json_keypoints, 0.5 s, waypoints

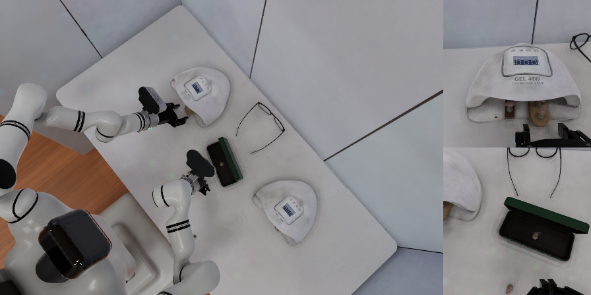R 356 -7 75, 29 2 -96, 8 -100 0, 6. L 452 239 42, 65 -7 -76, -10 -100 1, 48. Camera 316 -148 1335, 13 15 -98, 76 -64 0
{"right": {"points": [321.1, -9.6, 190.0, 355.2, 5.7, 75.3, 357.3, -19.8, 75.3]}, "left": {"points": [373.6, 247.2, 132.3, 448.3, 204.7, 41.8, 455.1, 272.7, 41.3]}}

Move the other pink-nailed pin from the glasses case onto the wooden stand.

{"right": {"points": [209.2, 38.7, 178.6, 241.9, 53.0, 63.6, 244.6, 33.1, 63.6]}, "left": {"points": [373.5, 247.2, 132.3, 448.2, 204.5, 41.8, 455.0, 272.8, 41.3]}}
